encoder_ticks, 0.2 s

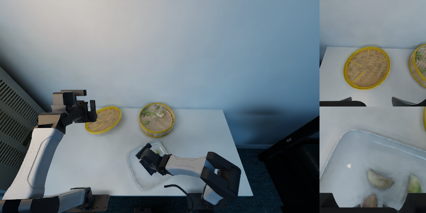R joints 61 94 45 -10 8 11, 173 -15 26, 37 38 -85, 74 -67 2, 41. L joints 1 75 83 -50 0 0, 337 303 299, 75 1 -67, 2 -100 1, 74. Camera -78 -30 893, 63 -4 -77, -2 -100 3
2747,3121,2557,1940,2142,2174,41,2058,2901,2996,1477,2054,2043,74

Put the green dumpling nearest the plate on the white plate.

2749,3114,2557,1943,2145,2175,41,2058,2901,2996,1477,2054,2043,74
